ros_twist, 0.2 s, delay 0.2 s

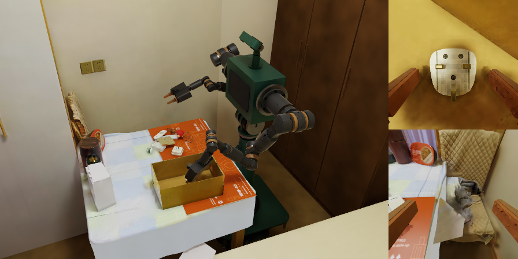R 356 -438 152, 93 -3 -36, -3 -100 1, 72. L 415 188 35, 22 -36 -91, -84 -54 1, 66. Camera 873 1473 1270, -28 -78 -56, -94 34 0

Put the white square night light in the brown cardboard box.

right_twist: {linear: {x: 0.000, y: 0.000, z: 0.000}, angular: {x: 0.00, y: 0.00, z: 0.00}}
right_gripper: {position: 0.072}
left_twist: {linear: {x: 0.013, y: 0.002, z: 0.230}, angular: {x: 0.03, y: -0.07, z: 0.13}}
left_gripper: {position: 0.072}
